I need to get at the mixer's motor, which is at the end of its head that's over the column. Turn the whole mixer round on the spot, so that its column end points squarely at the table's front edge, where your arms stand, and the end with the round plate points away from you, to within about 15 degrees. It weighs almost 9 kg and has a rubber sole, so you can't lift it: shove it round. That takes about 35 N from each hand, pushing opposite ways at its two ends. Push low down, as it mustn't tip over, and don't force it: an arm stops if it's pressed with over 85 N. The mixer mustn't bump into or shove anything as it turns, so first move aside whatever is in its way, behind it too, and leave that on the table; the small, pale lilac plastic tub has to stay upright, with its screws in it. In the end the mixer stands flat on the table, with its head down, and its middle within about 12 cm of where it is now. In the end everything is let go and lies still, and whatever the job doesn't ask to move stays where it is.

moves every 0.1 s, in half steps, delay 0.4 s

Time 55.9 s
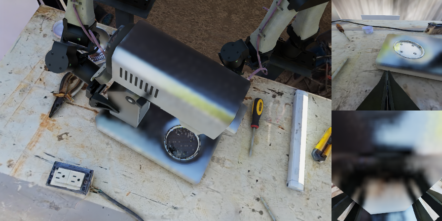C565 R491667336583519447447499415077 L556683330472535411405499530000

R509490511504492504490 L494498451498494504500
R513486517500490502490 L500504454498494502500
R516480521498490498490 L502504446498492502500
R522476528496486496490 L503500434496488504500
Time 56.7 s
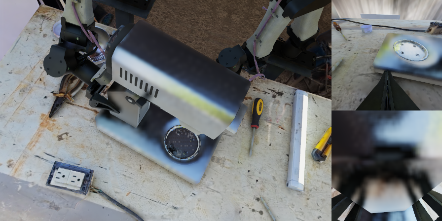C565 R491668336583522449448500414077 L555684327472535411404498529000

R500500500500500500490 L500500500500500500500
R498498496 L497492508
R496498496 L496492498
R496500496 L496492496
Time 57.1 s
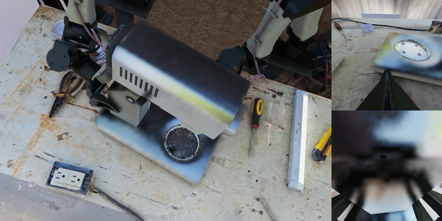C565 R491668336581521446445499417077 L556686326474536411404499528000

R496500496 L496492496
R500486502496500504490 L487498483498504504500
R501474508494498505490 L478504472498510504500
R505462514490496505490 L477504460498506506500
R508450521484492503490 L486512455498502504500
R523452538482500505490 L480506444
R500500500500500500490 L500500500500500500500
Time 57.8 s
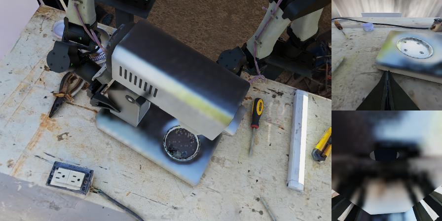C565 R491668336582520447446500416076 L556686326473537411404499528000

R500500500 L500500500
R495496492 L504498504
R495496492 L502496502
R495496492 L500496502
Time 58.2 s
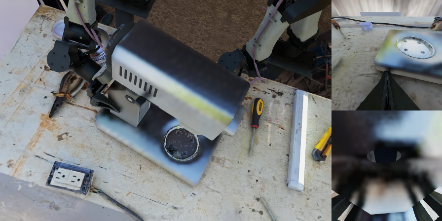C565 R491668337581521446444499417077 L556687325473538411404500529000

R495496492 L498494500
R495496492 L496492500
R495496492 L496492500
R496482498494496500490 L487490489498504504500
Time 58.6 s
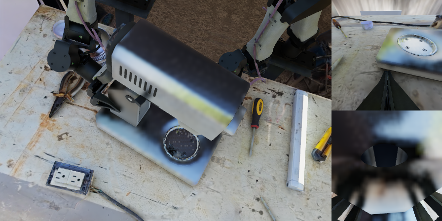C565 R491668337582522447446500416076 L557688326473539412404501529000

R500468504490494501490 L478490480496508506500
R503456510486490499490 L478490468496504506500
R505444514480488496490 L481492458498500504500
R519446534478496500490 L484498451
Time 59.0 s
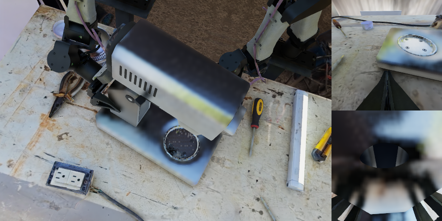C565 R491668337582522447446500416076 L557688326473538412404501529000

R534448551476504502490 L477498440
R543448564476510502490 L472494429
R500500500500500500490 L500500500500500500500
R500500500500500500490 L500500500
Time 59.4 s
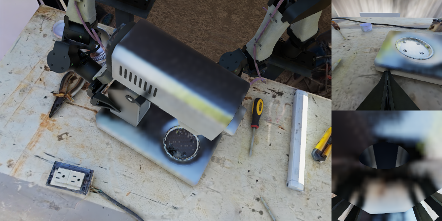C565 R491668337582522447446500416076 L556687325472538412405500530000

R504498496498492498490
R502496498496500502469 L500498496
R500498496498502502469 L498496496
R500498496498502502469 L498498496
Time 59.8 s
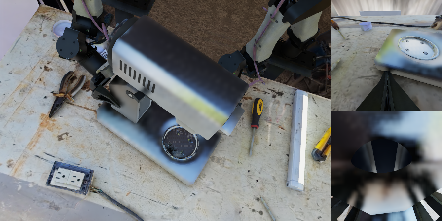C565 R492668339577523441439499421077 L556688324473539412405501530000

hold
hold
hold
hold
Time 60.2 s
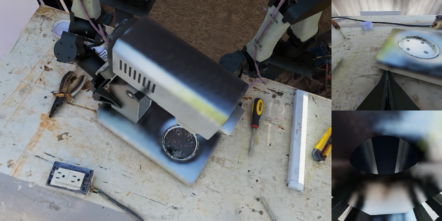C565 R492668339579522442441500419076 L556687324473538412405501530000

hold
hold
R507484511492502503490 L489498491500508500500
R512472521488504503490 L477494484500516502500
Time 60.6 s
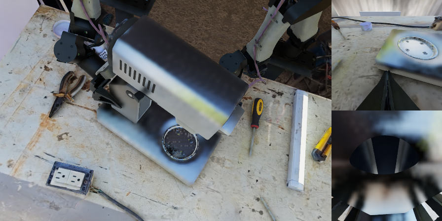C565 R492668339579522442441500419076 L556687324472538412405500530000

R514458527482500505490 L480494472500512504500
R516446531478494504490 L483490461498504506500
R533448545477502506490 L478488452497500508500
R549450560475508508490 L473486442497500508500
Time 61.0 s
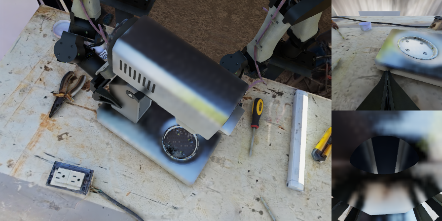C565 R492668339578522442440500420076 L556687324471539412405500531000

R500500500500500500490 L500500500500500500500
R500500500500500500490 L500500500
R495500490500490498490 L503498508
R497500490498490498490 L504498506
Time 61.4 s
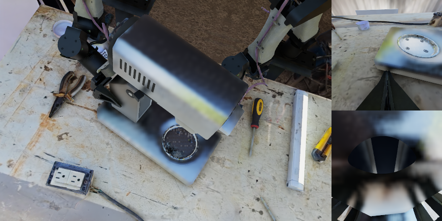C565 R493668341573522435434498425078 L556688323469540414406502535000

R497500490498492500490 L504498506
R497498492 L504498504
R497498492 L504498504
R497498492 L504498504
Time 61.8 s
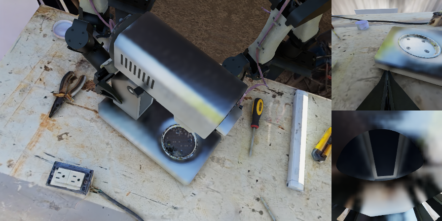C565 R494668342572523434433499426077 L556688323469541414406502535000

R502484502494498502490 L492492497500506504500
R507470513488498503490 L481486488500512506500
R513458517482492503490 L480484478500508506500
R516444521476486502490 L484484469500504506500
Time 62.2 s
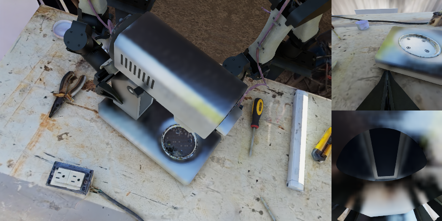C565 R494668342573522435434499425077 L556688323469541414406502535000

R531442537474496504490 L479488462
R546442552472506504490 L474486454
R553438560470514504490 L466484447496500506500
R559432565468516503490 L463484439496500506500
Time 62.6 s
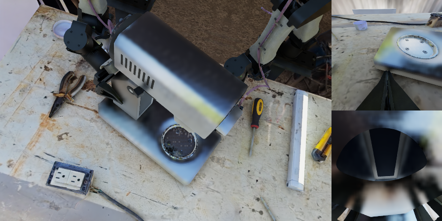C565 R494668342573522435434499425077 L555688323466541415407500538000

R500500500500500500490 L500500500500500500500
R500500500500500500490 L500500500
R500500498500504502468 L500494498
R494502498500506502468 L494496496
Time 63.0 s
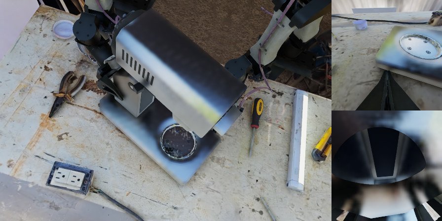C565 R495668344566522428427499432079 L555688321466542416407501538000

R494502498500506502468
R496502498500506502490
R496502498
R505488506496506506490 L483498493502510500500
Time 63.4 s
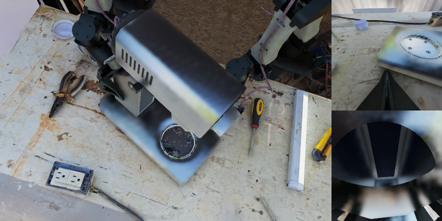C565 R495668344568522430429500430077 L556688322466541416407501538000

R511472515491508507490 L467494485504520500500
R516460519483504509490 L466492475502516502500
R520446524477500508490 L474492468500510502500
R537442533473506508490 L471492460
R553440544471512506490 L466490453500504504500
R560432549469518506490 L456488446498504506500
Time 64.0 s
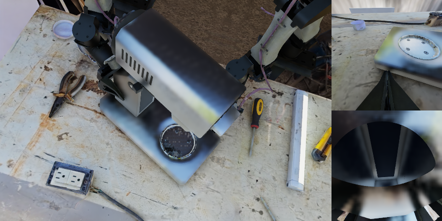C565 R495668344568522430428500430077 L555688322463542417409500541000

R500500500500500500490 L500500500500500500500
R500500500 L500500500
R502500496498486500466 L496498496
R504500498498486500466 L494500496
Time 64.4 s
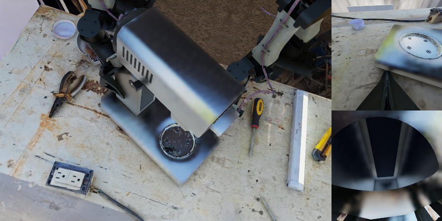C565 R496668345564522427425499434078 L555689321463544418409502542000

R502500496498488500466 L498504502
R502500496498490500490 L500506502
R502500498500490500490 L500506502
R506500502500494500514 L490502505504514500500
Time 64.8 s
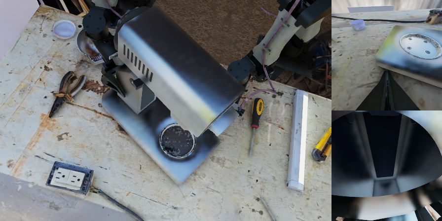C565 R497668346561523424422499437079 L556688321463544418409502542000

R509500511500502500508 L479500508504528500500
R499486518500494500507 L481500509504526500500
R490474529500484506500 L487498507502520500500
R487464535499476508500 L489496507500512500500
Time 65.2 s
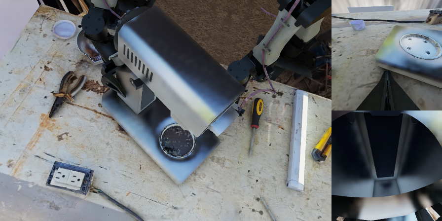C565 R497668346563523425424499435078 L555688321462544418409501542000

R485460535497472508500 L492496505500508500500
R492470529495474510500 L496496502
R496484528497478510500 L496496502
R498492522495486510500
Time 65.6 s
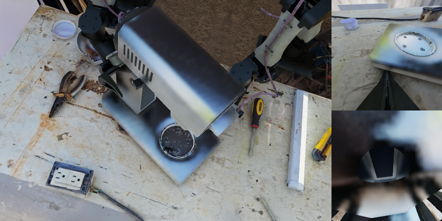C565 R495666346563523426423504436086 L554689322456546423413500550000

R501496518493490509500
R503498514493492507460
R503496512491492507460
R507498515491494509468 L499500486498498502500
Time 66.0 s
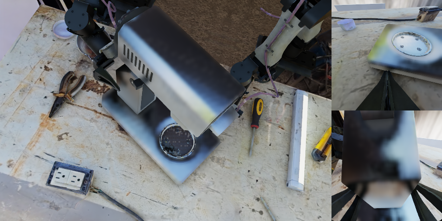C565 R493661349570524432429505429086 L553688323454546424415500552000

R516500519491492507468 L496498472498496502500
R526500526493488507468 L491496459498494504500
R535502533494486505490 L486494453496492506500
R552500550491494507490 L476492450496494506500
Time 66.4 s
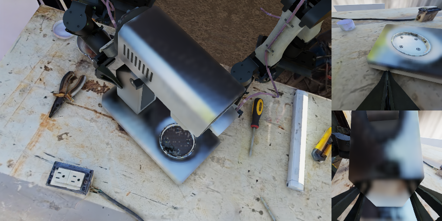C565 R494661350572524434432506427077 L553688323453546424415500553000

R567500568492500505490 L470492445495494508500
R576498578492506503490 L465492439496494506500
R500500500500500500490 L500500500500500500500
R500500500 L500500500
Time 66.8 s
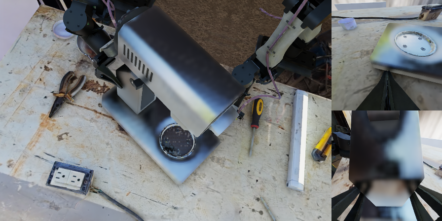C565 R493661350570524432430503429076 L554689321455547424414501552000

R496504494502486496490 L507498507
R500504496502486496490 L507500507
R500504496502490498490 L505498506
R498502496
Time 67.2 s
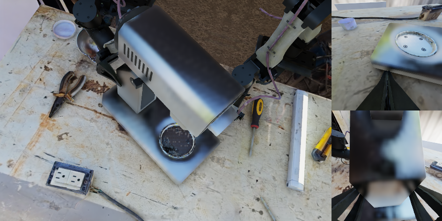C565 R494661350562525426424498435077 L554689321455547424414501552000

R498502496
R498502496
R498502498
R498502498
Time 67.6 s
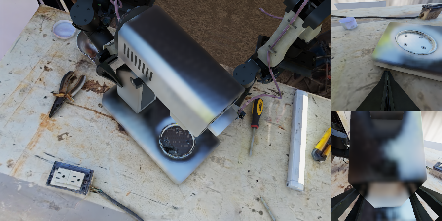C565 R494661350566525429427500432076 L555689322455547424414501552000

R506502504500494498490 L489490491496500504500
R515504511500492496490 L479482482493500507500
R523504518500488496490 L476482472493498507500
R530504524500484496490 L477482462493494507500
R547500540498494496490 L477490460496494504500
R564498557496502496490 L472492452496494504500
